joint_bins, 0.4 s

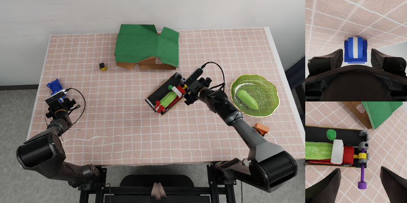R joints 20 81 -54 -7 28 -22, 355 -178 152, 58 16 -80, 63 -71 31, 64. L joints 25 98 -31 -10 -27 3, 357 473 58, 70 40 -59, -50 87 0, 51. Camera -6 1 915, 37 0 -93, -4 -100 -2

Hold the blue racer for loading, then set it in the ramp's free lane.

101 136 117 135 142 103 164 129 143 118 132 122 125 133
